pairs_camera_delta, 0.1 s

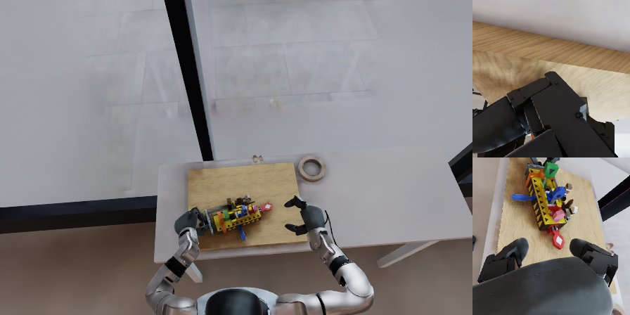R 174 193 1062, -74 6 67, -3 -100 7, 54, tips -14 43 129, -15 106 126, -47 34 57. L -117 242 1160, 68 16 71, -31 -82 48, 15, tips 23 67 119, 27 89 124, 51 33 44. Camera 1173, -2 -49 -87

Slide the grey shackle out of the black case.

R: rotation rx=+0.0 ry=+0.0 rz=-0.1 grip=+6 thumb thumb_x=+0 thumb_y=+1 thumb_z=+0 index index_x=+0 index_y=+0 index_z=+0 | L: position x=-3 y=+1 z=-1 rotation rx=+0.0 ry=+0.1 rz=+0.1 grip=-15
